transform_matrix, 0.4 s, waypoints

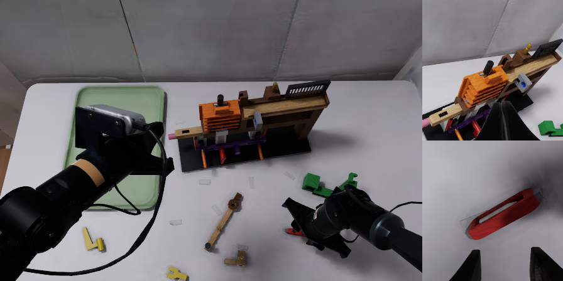R 188 -205 62, -5 11 -99, -69 -72 -5, 33. L 306 97 382, 73 -54 -43, -42 -84 35, 0. Camera 67 12 864, 41 -1 -91, -1 -100 0
right matrix: 0.721 -0.691 -0.051 0.188 -0.683 -0.722 0.111 -0.205 -0.114 -0.045 -0.992 0.062; gripper: 0.033
left matrix: 0.543 -0.417 0.729 0.306 0.074 -0.841 -0.536 0.097 0.836 0.345 -0.426 0.382; gripper: 0.000

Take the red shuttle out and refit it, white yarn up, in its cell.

right matrix: 0.425 -0.905 -0.015 0.193 -0.889 -0.420 0.180 -0.198 -0.170 -0.063 -0.983 0.069; gripper: 0.034
left matrix: 0.538 -0.422 0.730 0.305 0.079 -0.837 -0.542 0.098 0.839 0.349 -0.416 0.388
